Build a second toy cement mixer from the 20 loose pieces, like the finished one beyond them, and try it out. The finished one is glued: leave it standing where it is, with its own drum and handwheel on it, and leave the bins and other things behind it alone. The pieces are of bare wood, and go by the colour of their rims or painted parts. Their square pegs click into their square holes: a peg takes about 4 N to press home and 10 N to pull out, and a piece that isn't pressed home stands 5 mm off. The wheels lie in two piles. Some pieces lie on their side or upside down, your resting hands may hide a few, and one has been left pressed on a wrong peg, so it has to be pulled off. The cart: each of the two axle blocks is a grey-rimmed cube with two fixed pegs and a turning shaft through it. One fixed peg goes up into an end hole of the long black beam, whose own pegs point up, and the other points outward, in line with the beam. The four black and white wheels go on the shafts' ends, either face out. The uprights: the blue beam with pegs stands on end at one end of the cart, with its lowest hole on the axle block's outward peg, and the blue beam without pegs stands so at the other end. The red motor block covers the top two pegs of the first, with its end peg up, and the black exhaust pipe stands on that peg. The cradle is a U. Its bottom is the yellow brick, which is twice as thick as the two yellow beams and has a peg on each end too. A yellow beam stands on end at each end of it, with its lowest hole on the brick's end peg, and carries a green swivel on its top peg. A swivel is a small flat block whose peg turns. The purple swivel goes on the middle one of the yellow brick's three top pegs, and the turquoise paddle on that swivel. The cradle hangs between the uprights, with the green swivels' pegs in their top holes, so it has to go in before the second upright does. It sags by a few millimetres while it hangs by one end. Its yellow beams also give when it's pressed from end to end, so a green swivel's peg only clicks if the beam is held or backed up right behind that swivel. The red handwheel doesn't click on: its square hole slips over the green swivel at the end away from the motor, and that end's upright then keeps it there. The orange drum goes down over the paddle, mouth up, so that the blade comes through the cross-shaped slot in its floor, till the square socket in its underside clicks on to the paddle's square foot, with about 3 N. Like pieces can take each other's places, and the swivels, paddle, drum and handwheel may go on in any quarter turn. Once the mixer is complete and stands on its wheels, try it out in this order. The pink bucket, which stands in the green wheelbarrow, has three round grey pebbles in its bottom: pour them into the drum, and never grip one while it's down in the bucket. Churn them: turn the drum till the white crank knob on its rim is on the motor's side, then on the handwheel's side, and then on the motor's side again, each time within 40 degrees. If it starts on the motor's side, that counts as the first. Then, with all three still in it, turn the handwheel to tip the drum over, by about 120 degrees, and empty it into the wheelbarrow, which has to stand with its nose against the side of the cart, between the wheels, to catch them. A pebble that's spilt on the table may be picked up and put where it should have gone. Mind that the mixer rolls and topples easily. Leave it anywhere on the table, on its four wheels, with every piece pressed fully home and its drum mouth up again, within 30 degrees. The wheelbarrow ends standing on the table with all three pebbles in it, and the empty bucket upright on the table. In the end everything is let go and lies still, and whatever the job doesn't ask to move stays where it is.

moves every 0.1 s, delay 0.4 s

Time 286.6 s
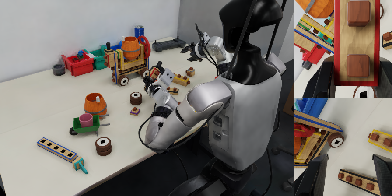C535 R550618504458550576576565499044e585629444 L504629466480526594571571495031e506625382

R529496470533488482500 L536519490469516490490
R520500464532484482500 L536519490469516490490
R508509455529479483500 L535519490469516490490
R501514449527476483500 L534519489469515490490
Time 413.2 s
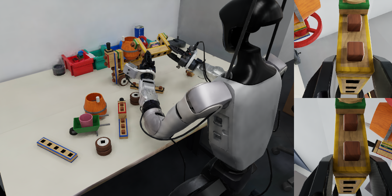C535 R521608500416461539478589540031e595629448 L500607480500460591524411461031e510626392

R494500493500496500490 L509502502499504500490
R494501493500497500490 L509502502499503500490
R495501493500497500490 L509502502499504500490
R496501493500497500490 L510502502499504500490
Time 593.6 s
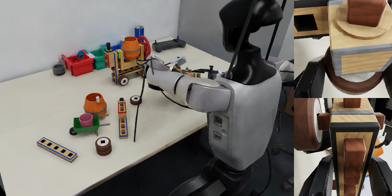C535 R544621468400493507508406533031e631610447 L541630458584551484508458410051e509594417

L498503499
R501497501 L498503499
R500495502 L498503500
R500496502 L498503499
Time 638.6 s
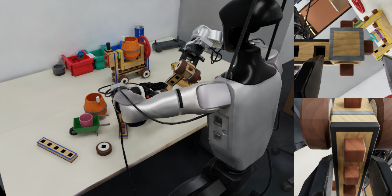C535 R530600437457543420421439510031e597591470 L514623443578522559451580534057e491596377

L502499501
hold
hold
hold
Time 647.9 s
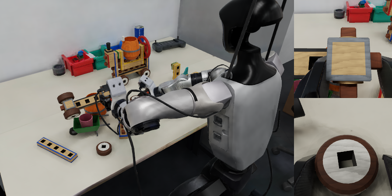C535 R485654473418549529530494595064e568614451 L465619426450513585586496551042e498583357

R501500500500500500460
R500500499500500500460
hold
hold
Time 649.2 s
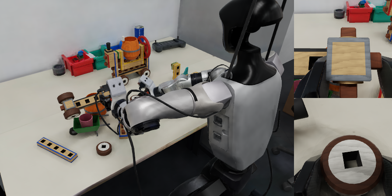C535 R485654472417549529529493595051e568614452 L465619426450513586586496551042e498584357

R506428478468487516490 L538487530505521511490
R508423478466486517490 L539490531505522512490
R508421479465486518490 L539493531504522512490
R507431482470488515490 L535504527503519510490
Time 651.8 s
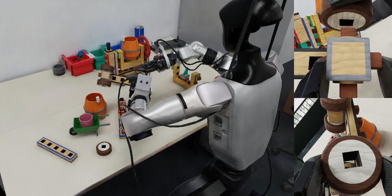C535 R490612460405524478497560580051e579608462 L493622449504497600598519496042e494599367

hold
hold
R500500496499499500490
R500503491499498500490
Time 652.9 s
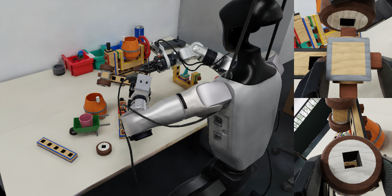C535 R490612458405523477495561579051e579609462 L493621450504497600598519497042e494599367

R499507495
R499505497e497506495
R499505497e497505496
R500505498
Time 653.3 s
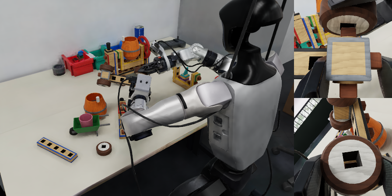C535 R490613457405522476495562579051e579610461 L493621450504497600598519497042e494599367

R501505497
R501505497
R501505497
R501505497
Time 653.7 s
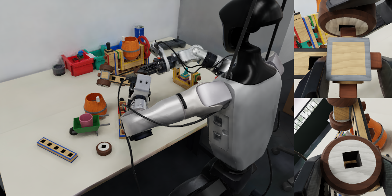C535 R490613457405522477495561579051e578612460 L493622450504497600598519497042e494599367

R501505497
R501505497
R501505497
R500504497
R500502497
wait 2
R500503498500499500490 L500498501501500501490
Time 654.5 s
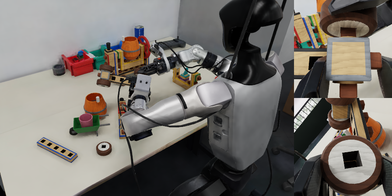C535 R490614457405523477495561579051e578612460 L493621450504497600598519497042e494599367

R499505495500497500490 L501495502
R499507493500497500490 L501493502502500501490
R500509492500496499490 L502491503503501501490
R501509491500496499490 L502488503504502501490
R501511490500495499490 L503487504505502501490
R501510492500496499490 L503488503505502500490
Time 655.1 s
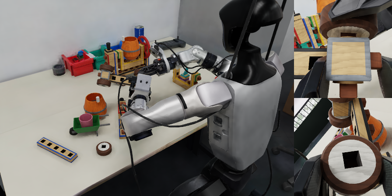C535 R490615456405522476494561579051e578612460 L493622450503497600598519497042e493599367

R501509492500497498490 L503488503505501500490
R501508492499497497490 L503488503504501500490
R501508492499497497490 L503488503504502500490
R501508492499497497490 L503488503504502500490
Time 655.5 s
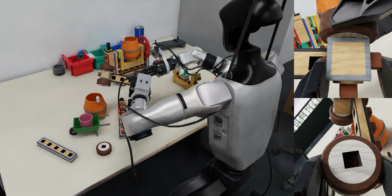C535 R489615456405521475492560580051e578612460 L493621450504497600598519497042e493599367

R501507492499497498490 L503487502505502500490
R501507492499498498490 L503487502505502500490
R501507492499498498490 L503487502505502501490
R501504494 L503490501504501500490
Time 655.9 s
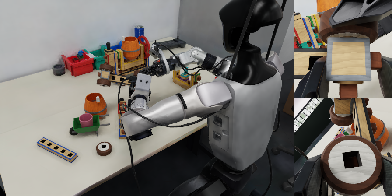C535 R489615456405521475492560579051e578612460 L493622450503497600598519497042e493599367

R501502496500498499490 L502494500503501500490
R501500498501499499490 L501497499501500500490
R501498500 L500500498
R501498500
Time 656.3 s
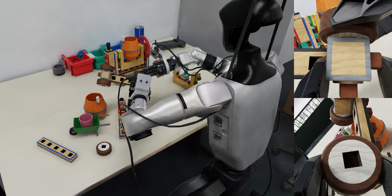C535 R489615456405520475492560579051e578612460 L493622450504497600598519497042e493599367

hold
hold
hold
R500500500499500500515
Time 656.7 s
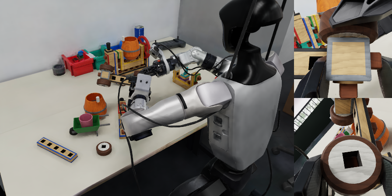C535 R489615455406521474491560580051e578612460 L493621450504496600598519497042e494599367

R500500500499500500515
R500500500500500500513
R499498501
R499498501 L500502500
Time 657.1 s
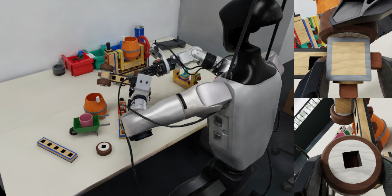C535 R490615455406521473491560580052e578612460 L493621450504496600598519497042e494600367

R499498502 L500502500
R499498502
R499498501 L500502500
R499498502 L500502500
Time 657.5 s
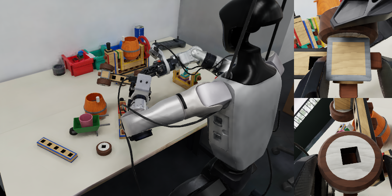C535 R490616455406522473491560580065e578612460 L493621450504495600598519497042e494600367

R499498502
R499498502
R499498502
R499498502
R499498502
R499498502
R499498501
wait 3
R510497503
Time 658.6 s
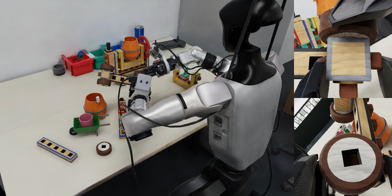C535 R490615455406522473491560580065e578612460 L493621450504495600598519497042e494600367

R521495507
R536489509502497501500
R542482510505494503500 L501500499
R542476505510487504500 L508500499504505506490
R537472499514482505500 L516501499507509512490
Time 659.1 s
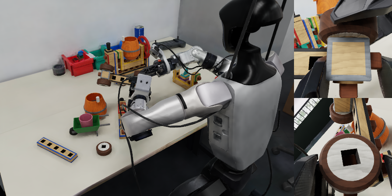C535 R492615456406522474492560580065e581611461 L493621450504495600598519497042e494600367

R535476498518479505500 L525499498513515520490
R535482500519479505500 L530498497516517524490
R535492502519479505496 L532498496518519527490
R535499502519479504500 L533500495518519528490
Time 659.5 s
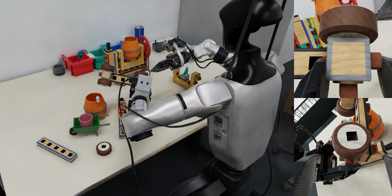C535 R504609459408522467483553583065e590609465 L495622450507494600597522495042e494601368

R535501503520479505493 L533501494518520528490
R535502503521479505495 L533500495518520528490
R535503504521479505493 L532500495518520528490
R535503504521480505495 L532501495518519527490
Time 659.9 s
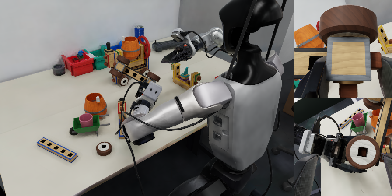C535 R516602458417525449458533585063e597600468 L505623449530482594585549482042e495608372

R535502505521480505494 L532502495518519527490
R535502506520480505500 L531502495518519527490
R534504506519481505494 L531502496518519527490
R533504507518482504500 L531502496517519527490
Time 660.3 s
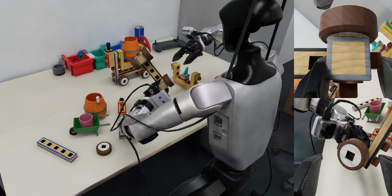C535 R529601458432534435433508574054e603596468 L518624449562479576555581478042e497613381

R527504504516486504500 L532502496518519527490
R520504502513489504500 L532501496518519526490
R509507496508494502500 L528501498516516521490
R500511490503497500500 L524499498514514517490
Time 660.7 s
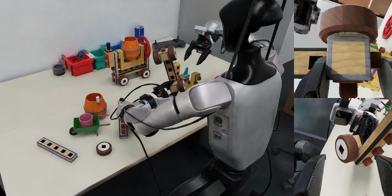C535 R540602457447546428417488554047e607593468 L528625448583489555521597487042e498614388

R497507492e503495499 L515498499509508509490
R498504498e503494499 L508497500505504504490
R500502502 L504495501
R500501502 L503495501
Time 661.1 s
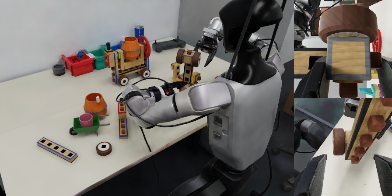C535 R545603455454553429412480542047e610592467 L537626447593506537492600503042e498612392

R500500504 L503494501
R500500504 L503494501
R500500504 L503494501
R500500504 L503494501
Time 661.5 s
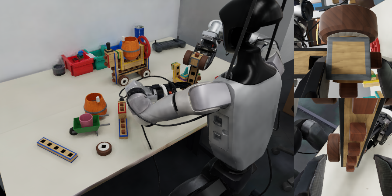C535 R544604453454553428411480542047e610591467 L538626447594509534488599506042e498612393

R500499504 L502494501
R500499504 L502494501
R500500504 L503494501
R500500504 L503494501
R500500504 L502494501
R500499504 L503494501
R500499504 L503494501
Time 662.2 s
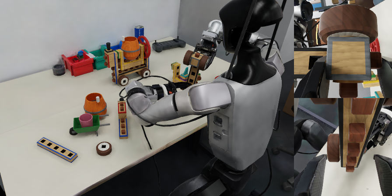C535 R544604453454553428411480542047e610591467 L539626447594510534488599506042e498612393

R500500503 L502493501
R500500503 L502493501
R500500503 L502494501
R500499503 L502494501
R500500503 L503494501
R500500503 L502494501
R500500503 L502494501
R500500503 L502494501
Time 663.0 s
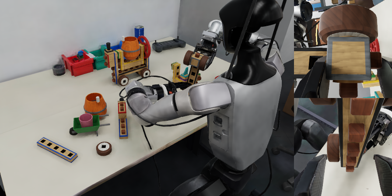C535 R544604453454553428411480542047e610591467 L539626447594510534488599506042e498612393

R500500503 L502494501
R500500502 L502494501
L502494501
L502494501
L502496501
L501498500
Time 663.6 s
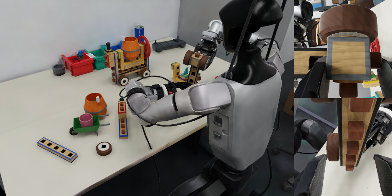C535 R544605454454553429412480543047e610591467 L539626447594509534488599506042e498611393

hold
hold
hold
hold
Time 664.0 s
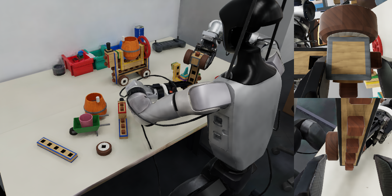C535 R544605454454553429412480543047e610591467 L539625447594508534489599507042e498611393

R494507494
R489515488499501500500
R488518484
R490518485
R492515486
R492513487
R495509491e498498501
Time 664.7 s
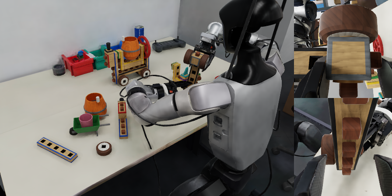C535 R541607452452551429413480545047e610592467 L539625447594508534489599507042e498611393

R498506495e499496501
R500503497
R500501497
R500500498
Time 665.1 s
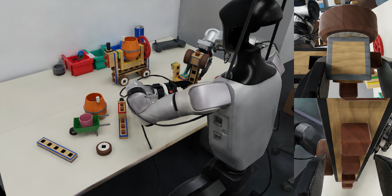C535 R539611448452551429413480545047e609593467 L539625447594508533489599507042e498611393

R501501498
hold
hold
hold
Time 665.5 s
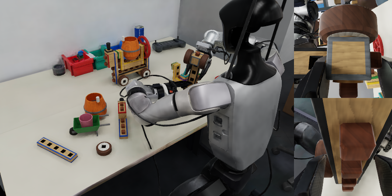C535 R539612448452552429413481545047e609593467 L539625447594508533489599507042e498611393

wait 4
R500500500500500499460
R499500500500500499460
R499500500500500500467
R500500500500501500470
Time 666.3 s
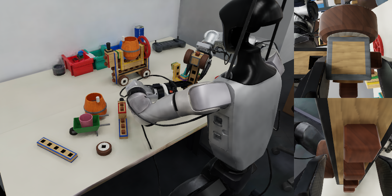C535 R539612447452552429413481545047e609593467 L539625447594508533489599507042e498611393

R500500500500501500470
R500500500500500500470
hold
hold
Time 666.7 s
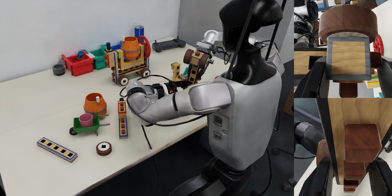C535 R539612447453552429412481544031e609593467 L539625447594508534489599507042e498611393

hold
hold
L500500501500500500516
L500500500500500500516
L500500500500500500514
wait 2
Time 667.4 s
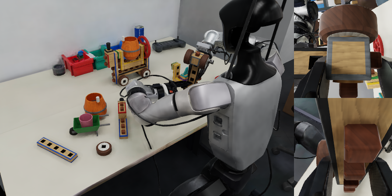C535 R539612447452552429413481545031e609592467 L539625447594508533489599507042e498611393

hold
hold
hold
hold
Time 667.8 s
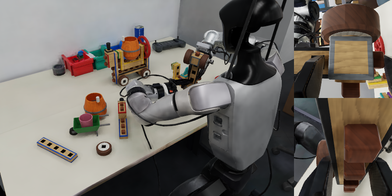C535 R539612447453552429412481545031e609593467 L539624447594507533490599508056e498611393

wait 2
L489500497
L479499493
L464501487496498503500
L456503482493496504500
L453507477485489509500
L455511474478484513500
L457508472475480513500e490471463
L459505472475481513500e493466467
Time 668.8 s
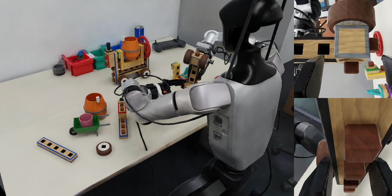C535 R539612447453552429413481545031e609593467 L531623444593508535489599507056e496608391

L459508471474480513500
L460510471474479512500
L457511471474478512505
L457511471474478513505
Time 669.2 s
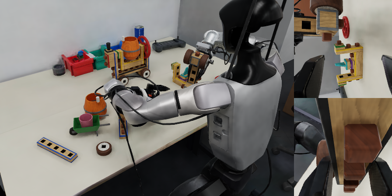C535 R539612447453552429413481545031e609593467 L514627435581534547473594479056e492600381

L456512470474477513500
L454513468474476513500
L454514467473476513500
L453514467473476514500
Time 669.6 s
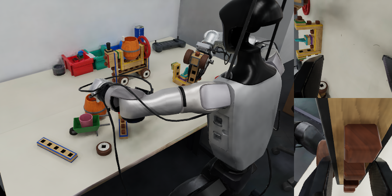C535 R539612447453552429413481545031e609593467 L501629425561562549466577445059e492588372

L452513466473476514500
L452513465473476515500
L453512466474477515505
L453511466474477515505
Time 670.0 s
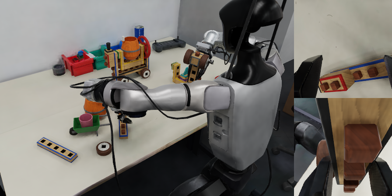C535 R539612447453552429413481545031e609593467 L484631414532587537474546415061e493581368

L460509470478480513500
L465507475482483511500
L477503483489489508500
L487502490494494504500
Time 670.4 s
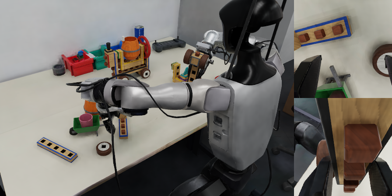C535 R539612447453552429413481545031e609593467 L470635404509599513491514401064e494579368

L494500493497497502500
L496500495
L496500496
L496500497
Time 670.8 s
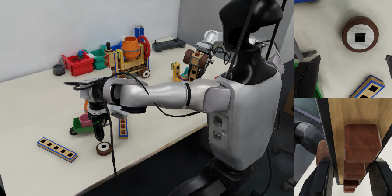C535 R539612447453552429413481545031e609593467 L463637400500600500504500400065e493580369

L496500497
L497500497
L497500497
L497500497
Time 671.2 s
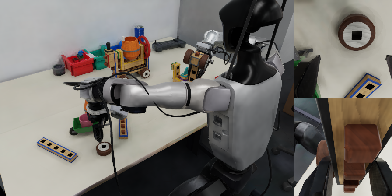C535 R539612447453552429413481545031e609593467 L462637399499600499505499400065e493580369

L497500497
L497500497
L497500497
L497500497
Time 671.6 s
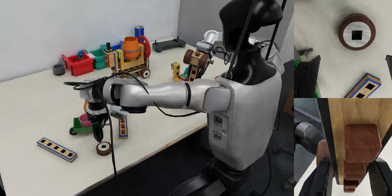C535 R539612447453552429413481545031e609593467 L462637399499600499505499400065e493580369

L497500497
L497500497
L497500497
L497500497
L497500497
L497500497
L497500497
L498500498
L498500498
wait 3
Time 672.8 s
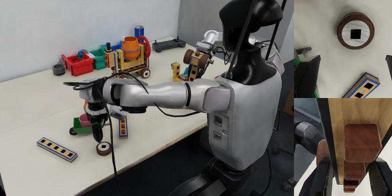C535 R539612447453552429413481545031e609593467 L462637398499600498506498400065e493580369

hold
L501511498
L502522498
L503530497
